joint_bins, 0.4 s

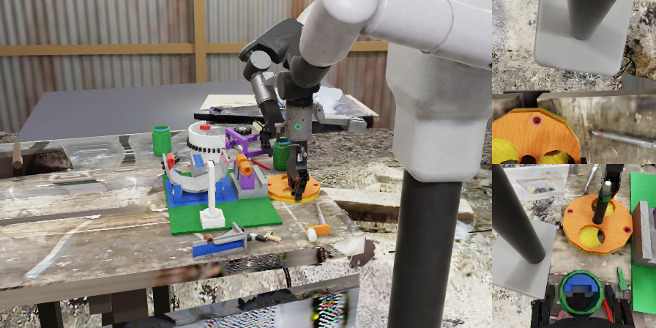R joints 100 70 -129 -96 43 -15 62, 309 -198 54, -21 66 -72, 96 29 -1, 64. L joints -105 14 126 -106 -11 4 -55, 302 6 18, 0 -2 -100, -18 98 -2, 8. Camera 489 1137 531, -6 -93 -36, -100 6 0

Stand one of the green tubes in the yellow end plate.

128 128 128 128 128 128 128 90 128 128 128 128 128 128 128 0
